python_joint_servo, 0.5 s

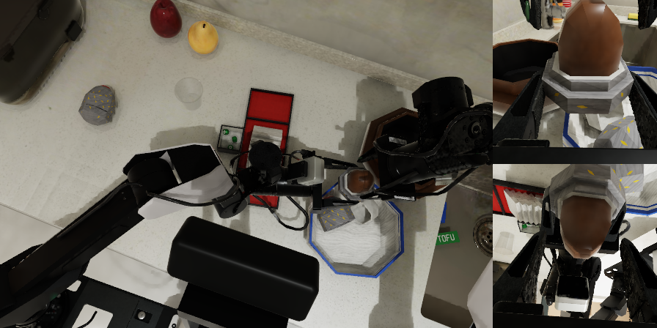R joints 20 117 -117 72 17 92, 364 -152 183, -12 38 -92, -96 -29 1, 61. L joints -44 146 -76 -80 -31 13, 364 -150 128, 26 -96 6, -96 -26 1, 64. Camera 156 0 781, 27 8 -96, 32 -95 1
right.servo_j([0.357, 2.044, -2.044, 1.248, 0.305, 1.613])
right.gripper.move(0.061)
left.servo_j([-0.771, 2.555, -1.319, -1.397, -0.545, 0.228])
left.gripper.move(0.064)

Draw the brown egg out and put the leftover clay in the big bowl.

right.servo_j([0.365, 2.036, -1.983, 1.196, 0.307, 1.619])
right.gripper.move(0.060)
left.servo_j([-0.772, 2.556, -1.319, -1.396, -0.545, 0.228])
left.gripper.move(0.050)
